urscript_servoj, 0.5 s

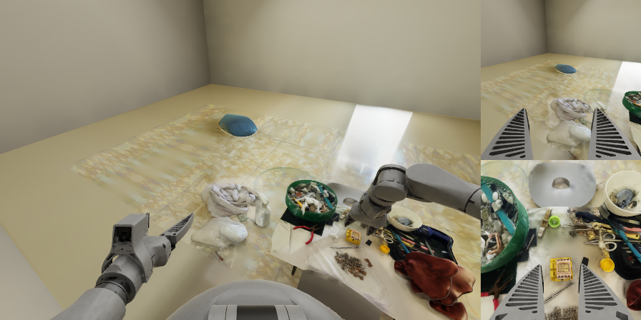R joints -11 -67 -56 -90 131 -30 -61, 531 -424 72, 27 -16 -95, -53 -85 0, 69. L joints 107 0 -5 -162 -3 36 -3, 408 242 289, 93 -2 -36, -2 -100 0, 119. Base. Camera 38 26 736, 83 2 -56, 1 -100 -2
servoj([-0.1913, -1.1683, -0.9760, -1.5777, 2.2824, -0.5201, -1.0680]) # right
rq_move(109) # right
servoj([1.8636, -0.0021, -0.0876, -2.8309, -0.0592, 0.6345, -0.0535]) # left
rq_move(2) # left
set_base([0.000, 0.000, 0.0000])

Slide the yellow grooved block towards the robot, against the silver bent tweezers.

servoj([-0.1819, -1.1567, -0.9866, -1.5478, 2.2650, -0.5533, -1.0456]) # right
